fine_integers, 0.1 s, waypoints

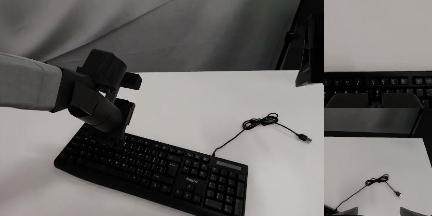R 338 -299 229, 75 -3 -66, -2 -100 2, 74. L 356 93 43, 45 -21 -87, -37 -93 3, 0. Camera 27 -7 459, 74 -1 -67, -3 -100 -2
33765,-29902,22892,28380,-89,12814,7395,35606,9294,4285,28733,-5451,7519,0

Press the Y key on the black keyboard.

33760,-29902,22876,28384,-89,12807,7395,35825,9513,4861,28934,-5484,7376,0
